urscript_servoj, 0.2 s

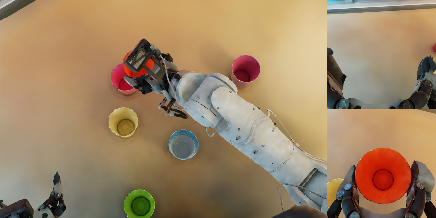R joints -66 -80 72 -95 -77 -1 47, 577 -114 179, 82 29 -50, 34 -94 0, 86. L joints 102 -80 -91 -122 78 -3 -26, 458 243 231, 95 -14 -26, -14 -99 2, 120. Camera 242 32 1184, 20 -13 -97, -56 -83 0
servoj([-1.1606, -1.3992, 1.2575, -1.6503, -1.3404, -0.0110, 0.8127]) # right
rq_move(73) # right
servoj([1.7826, -1.3987, -1.5798, -2.1319, 1.3544, -0.0594, -0.4559]) # left
rq_move(0) # left

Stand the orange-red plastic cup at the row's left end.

servoj([-1.0437, -1.4782, 1.1104, -1.5000, -1.3048, 0.0486, 0.7688]) # right
rq_move(160) # right
